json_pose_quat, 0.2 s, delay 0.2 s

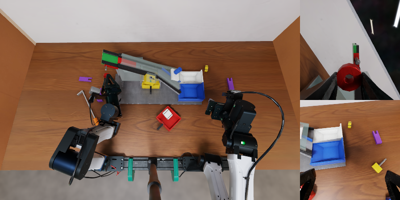R 258 -295 237, 75 -13 -65, -18 -98 0, 96. L 383 214 231, 96 24 14, 1 -53 85, 33. Camera 49 9 891, 32 1 -95, 0 -100 -1
{"right": {"position": [0.258, -0.295, 0.237], "rotation": [0.037, 0.905, -0.081, 0.416], "gripper": 0.096}, "left": {"position": [0.383, 0.214, 0.231], "rotation": [0.287, 0.526, 0.390, 0.699], "gripper": 0.033}}

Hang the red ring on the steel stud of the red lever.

{"right": {"position": [0.259, -0.295, 0.236]}, "left": {"position": [0.386, 0.216, 0.246], "rotation": [0.299, 0.504, 0.397, 0.707], "gripper": 0.000}}
